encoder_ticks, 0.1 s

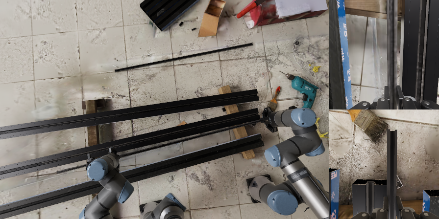R joints -79 -82 -127 -61 91 99, 403 -385 148, 0 2 -100, -100 -2 0, 14. L joints -57 -80 -126 -64 91 -58, 387 430 162, 0 1 -100, 100 2 0, 14. Camera 487 147 1198, 9 -2 -100, -23 -97 0
1145,1117,607,1351,3084,3180,14,1401,1143,616,1316,3079,1388,14

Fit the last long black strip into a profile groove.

1180,1152,580,1342,3083,3213,0,1445,1170,597,1312,3079,1429,0
